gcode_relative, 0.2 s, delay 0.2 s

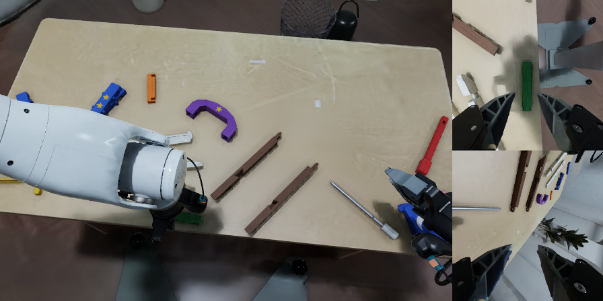R 434 -338 176, 67 57 -48, 7 59 80, 43. L 332 79 43, 0 0 -100, -100 2 0, 39. Camera 181 -62 745, 41 7 -91, 17 -99 0

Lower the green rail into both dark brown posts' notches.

T1 G91 G1 X0.0 Y0.0 Z0.0 A0.0 B0.0 C0.0 S44.3
T2 G91 G1 X0.3 Y-0.1 Z-6.7 A0.0 B0.0 C0.0 S39.8
